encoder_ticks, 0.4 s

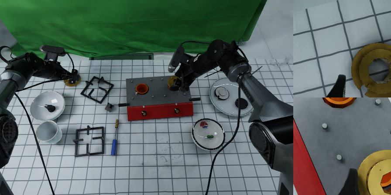R joints 13 133 -115 23 58 -65, 490 -87 90, 15 45 -88, 94 -33 -1, 60. L joints 10 126 -98 -15 40 31, 534 345 56, 46 -11 -88, -22 -97 0, 88. Camera 89 18 676, 49 1 -87, 1 -100 0
2201,3557,744,2307,2707,1305,60,2160,3481,935,1883,2505,2406,88

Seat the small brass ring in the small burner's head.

2209,3583,742,2312,2682,1295,19,2160,3481,935,1883,2505,2406,88
